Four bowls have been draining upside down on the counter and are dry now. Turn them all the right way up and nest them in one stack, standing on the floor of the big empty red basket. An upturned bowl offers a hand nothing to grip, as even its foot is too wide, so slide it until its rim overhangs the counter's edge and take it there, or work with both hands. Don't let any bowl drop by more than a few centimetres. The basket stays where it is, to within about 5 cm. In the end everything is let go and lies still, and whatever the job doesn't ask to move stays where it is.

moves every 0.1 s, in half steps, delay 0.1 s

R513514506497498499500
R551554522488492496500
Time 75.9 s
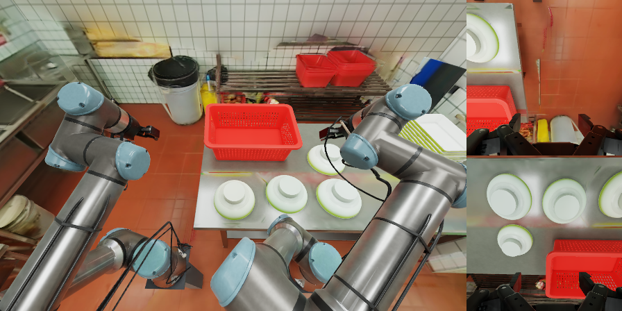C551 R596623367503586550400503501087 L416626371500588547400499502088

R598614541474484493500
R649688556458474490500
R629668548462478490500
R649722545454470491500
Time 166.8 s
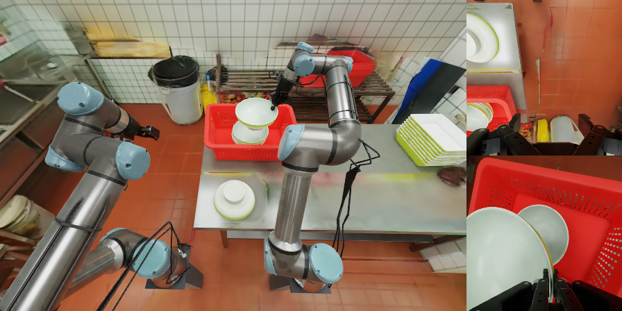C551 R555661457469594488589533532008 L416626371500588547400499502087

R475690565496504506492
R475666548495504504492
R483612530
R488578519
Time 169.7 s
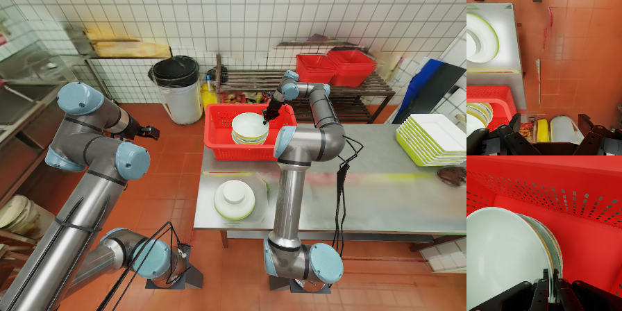C551 R551692467466593487588536529008 L416626371500588547400499502087

R499510498
R499510498
R499508498
R499508498
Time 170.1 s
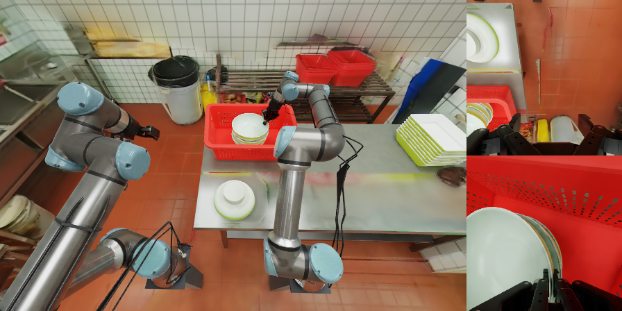C551 R551693467466593487588536529008 L416626371500588547400499502087

R499508498
R499510498
R500510500
R500500500
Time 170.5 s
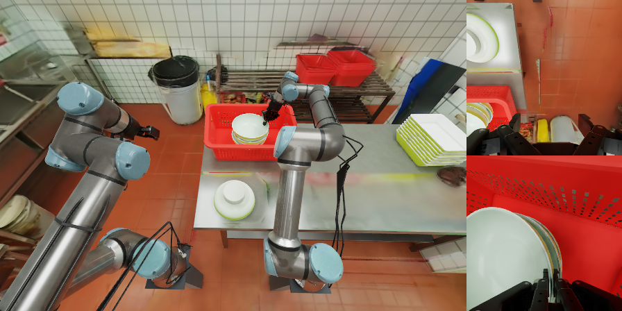C551 R551693467466593487588536529008 L416626371500588547400499502087

hold
hold
R500496500
R500496500
R500496500500500500539
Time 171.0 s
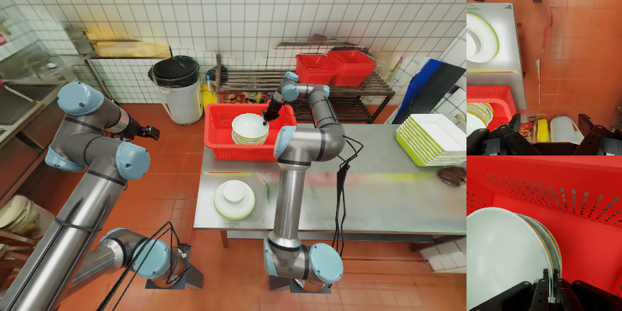C551 R551693467466593487588537529008 L416626371500588547400499502087

R500496500500500500539
R500496500500500500539
R500496500500500500539
R500494500500500500534
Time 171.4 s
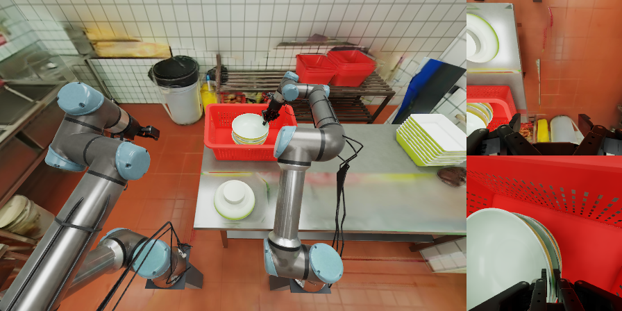C551 R551693467466593486588537529028 L416626371500588547400499502087

R503494501500500500519
R505484502
R510476503
R517460505
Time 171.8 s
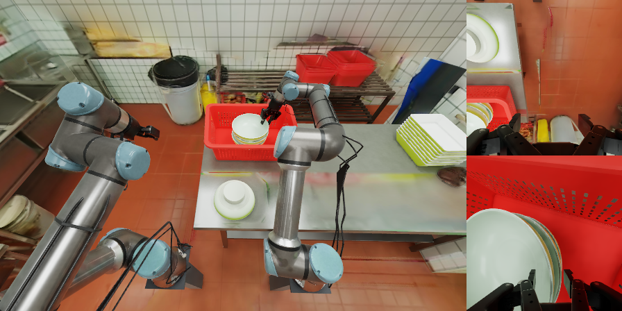C551 R552692467466593487588537529047 L416626371500588547400499502087

R522446507
R532414499
R541386489
R547364478
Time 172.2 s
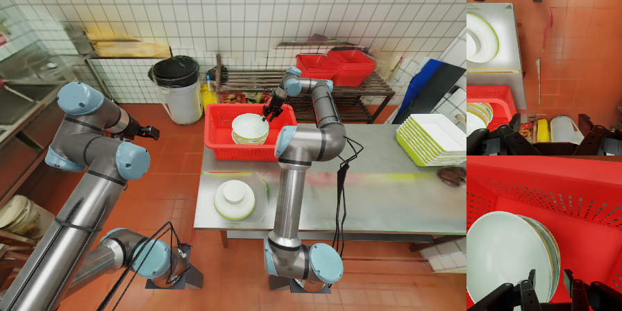C551 R554684468466593486588537529047 L416626371500588547400499502087

R554348472
R551348471
R548358469
R540384475
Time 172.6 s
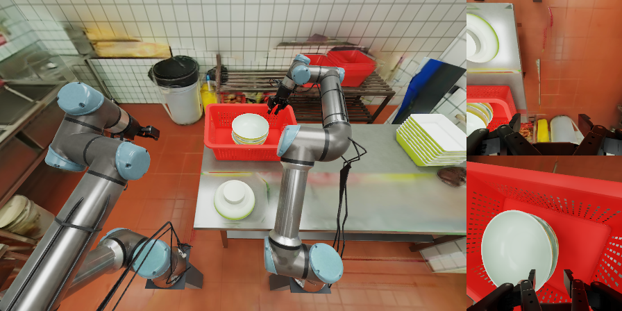C551 R561667465466593486588537529047 L416626371500588547400499502087

R533406479
R522436485
R514462491
R507482495
